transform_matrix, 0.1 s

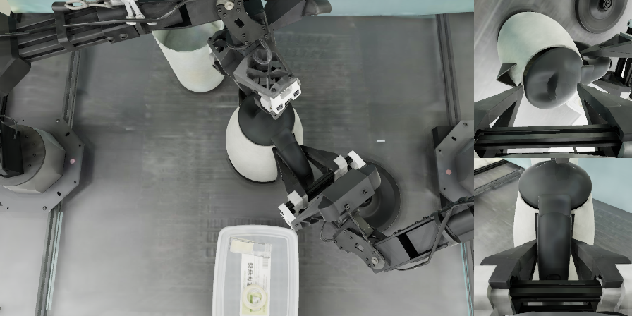R -15 -64 178, 76 60 -26, 62 -78 1, 30. L 62 -10 246, -23 -22 -95, -71 -63 31, 64. Camera -167 -3 804, 23 5 -97, 2 -100 -5
right matrix: 0.204 0.620 0.758 -0.015 0.169 -0.785 0.596 -0.064 0.964 0.006 -0.265 0.178; gripper: 0.030
left matrix: 0.668 -0.709 -0.227 0.062 -0.744 -0.632 -0.216 -0.010 0.010 0.313 -0.950 0.246; gripper: 0.064

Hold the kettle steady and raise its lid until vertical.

right matrix: 0.204 0.622 0.756 -0.012 0.179 -0.783 0.596 -0.061 0.963 0.013 -0.271 0.178; gripper: 0.000
left matrix: 0.641 -0.699 -0.317 0.039 -0.767 -0.577 -0.280 -0.021 0.013 0.422 -0.906 0.274
